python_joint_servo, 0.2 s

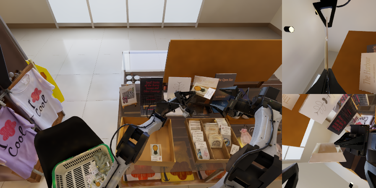R joints -38 104 105 -62 -68 97, 406 -349 328, 72 62 -33, -70 60 -38, 93. L joints -38 147 114 64 32 75, 466 -253 297, 24 -87 44, 16 -41 -90, 3. Camera -51 53 876, 67 -4 -74, -4 -100 2
right.servo_j([-0.663, 1.813, 1.839, -1.087, -1.188, 1.694])
right.gripper.move(0.093)
left.servo_j([-0.667, 2.568, 1.982, 1.123, 0.562, 1.305])
left.gripper.move(0.003)

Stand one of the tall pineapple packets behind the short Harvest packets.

right.servo_j([-0.660, 1.820, 1.852, -1.093, -1.184, 1.698])
right.gripper.move(0.094)
left.servo_j([-0.667, 2.568, 1.982, 1.121, 0.561, 1.305])
left.gripper.move(0.000)
